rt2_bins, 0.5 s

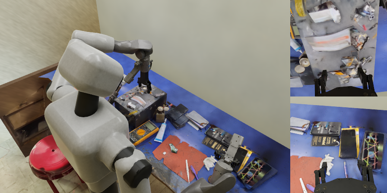R 464 -329 169, 77 22 -60, 26 -96 -1, 72. L 491 267 191, 0 1 -100, 1 100 1, 72. Camera -199 -504 1054, 50 55 -67, 74 -67 0

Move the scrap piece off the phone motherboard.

0 128 128 128 128 128 128 0 135 143 128 128 128 128 0
